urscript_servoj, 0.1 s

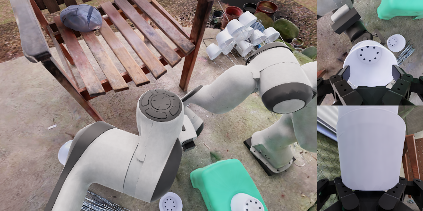R joints 53 34 6 -130 126 72 149, 117 129 278, -40 77 49, 88 47 -2, 64. L joints -12 -41 -45 -130 -28 96 7, 132 99 398, -1 2 -100, -99 12 2, 79. Camera 18 156 969, 42 -22 -88, -45 -89 0
servoj([0.9280, 0.5915, 0.1081, -2.2684, 2.1923, 1.2620, 2.5971]) # right
rq_move(64) # right
servoj([-0.2128, -0.7125, -0.7932, -2.2690, -0.4833, 1.6784, 0.1152]) # left
rq_move(18) # left

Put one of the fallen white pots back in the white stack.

servoj([-0.2155, -0.7097, -0.8112, -2.3161, -0.5066, 1.7377, 0.1200]) # left
